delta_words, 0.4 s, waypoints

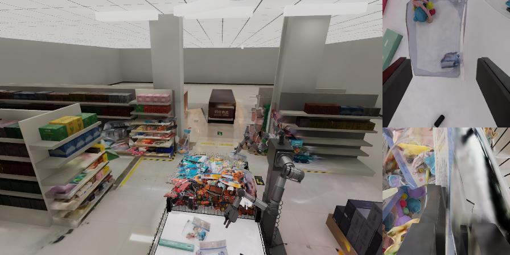R 625 1285 2402, -47 88 7, 26 6 96, 5. L 294 1331 1222, -45 83 -34, -15 30 94, 44. Camera 1596, 0 34 94, 100 0 0

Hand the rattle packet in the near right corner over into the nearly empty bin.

R left 28 up 133 near 64 tipaway 5 ccw 31 tipleft 13 close 5 L right 0 open 1
